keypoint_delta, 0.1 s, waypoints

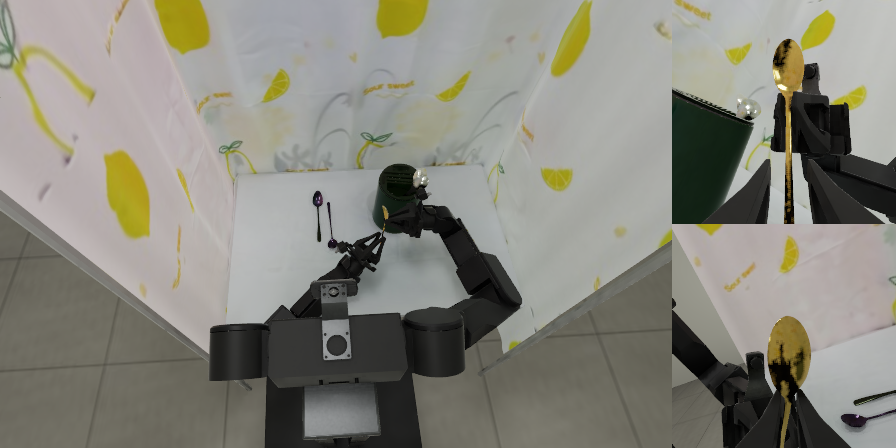R 139 1055 620, -99 -9 -8, -11 38 92, 10. L 116 1104 588, 66 -48 57, 42 -39 -82, 25. Camera 1287, -1 87 50, 100 2 0

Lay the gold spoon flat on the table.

R500500500500504510502497492 L506496504502498496498502504
